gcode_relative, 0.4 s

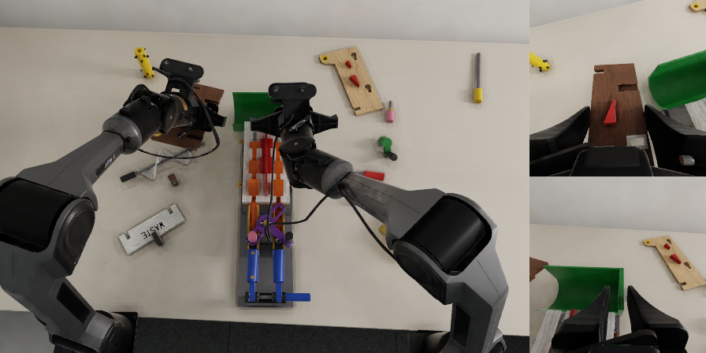R 443 -13 118, 80 6 -60, 6 -100 -1, 20. L 438 183 104, 52 -10 -85, -24 -97 -3, 68. Camera -3 12 840, 38 3 -93, 5 -100 -1

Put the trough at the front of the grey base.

T1 G91 G1 X-23.5 Y-45.2 Z7.1 A-7.4 B5.4 C-4.9 S20.4
T2 G91 G1 X22.1 Y-4.7 Z15.2 A7.7 B-7.7 C-11.9 S54.2
